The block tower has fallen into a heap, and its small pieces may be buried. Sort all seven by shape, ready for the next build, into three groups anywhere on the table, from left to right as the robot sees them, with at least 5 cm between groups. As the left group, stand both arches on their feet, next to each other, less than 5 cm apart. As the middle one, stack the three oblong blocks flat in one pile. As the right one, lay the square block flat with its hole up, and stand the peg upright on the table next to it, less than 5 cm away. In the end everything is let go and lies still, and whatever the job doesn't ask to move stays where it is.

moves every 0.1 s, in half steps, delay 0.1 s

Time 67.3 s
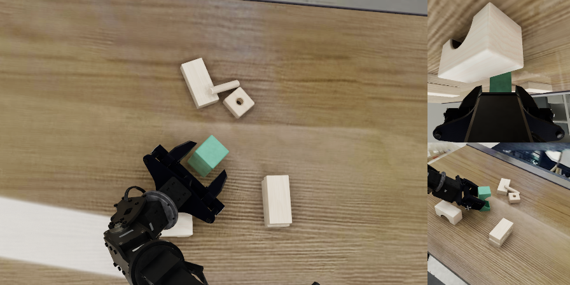C572 R535671287554559560574499433043

R501500506
R496498505500500503472
R496498505500500503472
R496498505502500501484
R495496504502500501488
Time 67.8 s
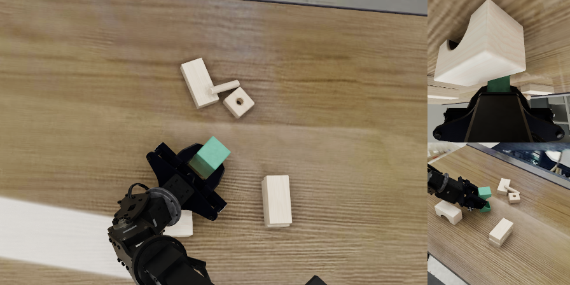C572 R536672288554559559574500433028

R498498503500500500488
R499498502500500500488
R500488500
R500478500501502498490
R503468500
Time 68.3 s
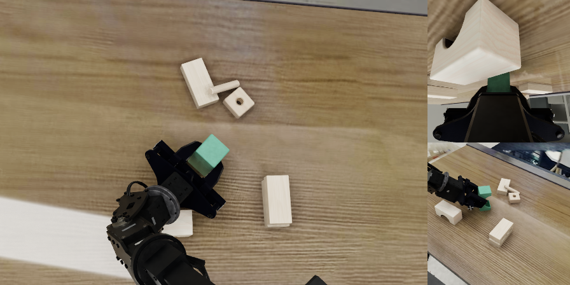C572 R535671289554559560574500433028

R500458500
R502470501
R500486500
R503494500
R503496500
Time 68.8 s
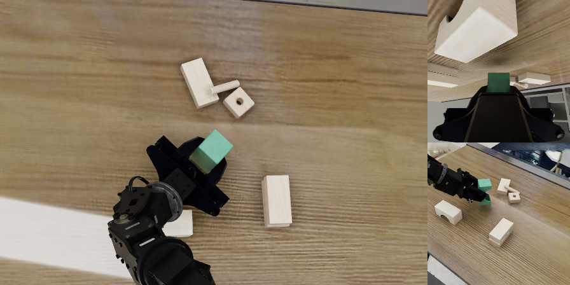C572 R535666289554559560574500433028

R500496500
R501496498
R501496498
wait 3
R494498498494506515490
R489498495486510529490
R487494498488512536490
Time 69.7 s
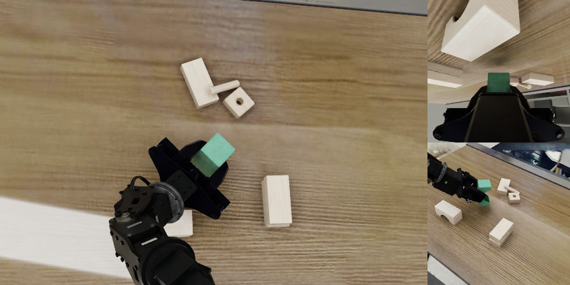C572 R535666288555562557572499431028

R488490499490514535490
R488492499488514533490
R488494499488514533490
R490496500490514535490
R489496502490514535490
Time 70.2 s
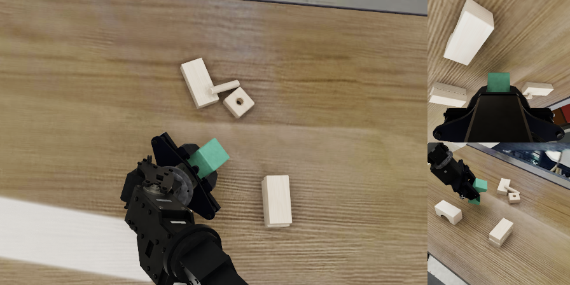C572 R532666285537584539561510421028

R490496500489514532490
R490498500489514532490
R490500500489514532490
R492500501491516533490
R492500501491516533490
